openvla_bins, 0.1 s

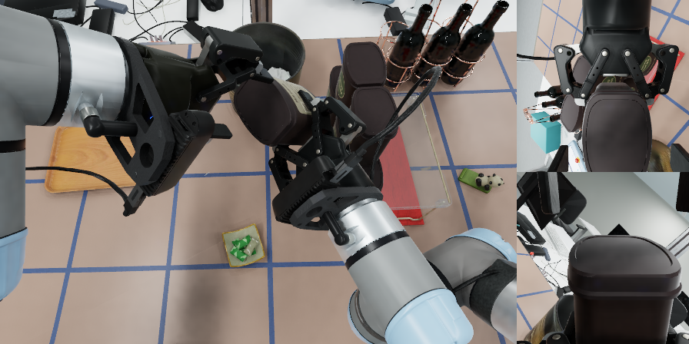R 44 -84 473, -39 -77 51, 58 -64 -51, 65. L -13 -81 404, 64 -5 77, -57 64 52, 87. Camera 804, -4 -42 -91

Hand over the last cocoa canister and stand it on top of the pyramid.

135 122 129 124 122 139 73 128 128 128 128 128 128 254
